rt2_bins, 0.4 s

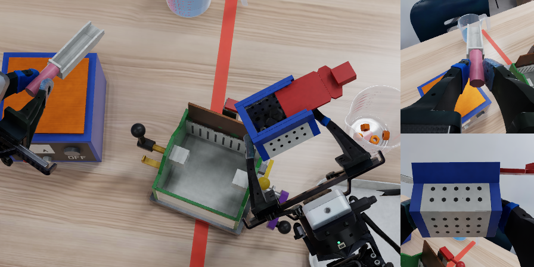R 304 -75 261, 75 56 34, 51 -83 23, 68. L 322 195 259, 85 -41 -35, -45 -89 -5, 13. Camera 57 -20 913, 33 4 -94, 13 -99 0

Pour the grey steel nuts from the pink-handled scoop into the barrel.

0 112 154 110 140 112 105 128 123 152 100 123 115 163 255
